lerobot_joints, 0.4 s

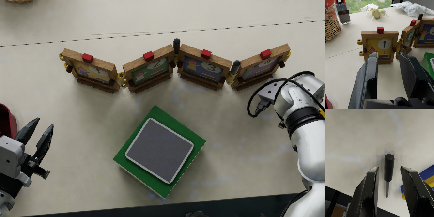R joints -84 -50 99 43 32 55 63, 294 -286 38, -13 -14 -98, 72 -69 0, 25. L joints 19 57 37 -34 -66 28 -19, 280 217 200, 87 -44 -20, -45 -89 1, 25. Camera 85 14 946, 28 -2 -96, -6 -100 0
{"right_j1.pos": -84.3, "right_j2.pos": -49.8, "right_j3.pos": 99.3, "right_j4.pos": 43.0, "right_j5.pos": 31.7, "right_j6.pos": 54.9, "right_j7.pos": 63.3, "right_grip.pos": 30, "left_j1.pos": 18.8, "left_j2.pos": 57.4, "left_j3.pos": 37.0, "left_j4.pos": -33.5, "left_j5.pos": -65.7, "left_j6.pos": 27.8, "left_j7.pos": -18.7, "left_grip.pos": 30}

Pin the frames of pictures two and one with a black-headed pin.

{"right_j1.pos": -81.8, "right_j2.pos": -48.2, "right_j3.pos": 98.5, "right_j4.pos": 46.4, "right_j5.pos": 31.9, "right_j6.pos": 53.3, "right_j7.pos": 62.1, "right_grip.pos": 31, "left_j1.pos": 18.8, "left_j2.pos": 57.4, "left_j3.pos": 37.0, "left_j4.pos": -33.5, "left_j5.pos": -65.7, "left_j6.pos": 27.8, "left_j7.pos": -18.7, "left_grip.pos": 30}
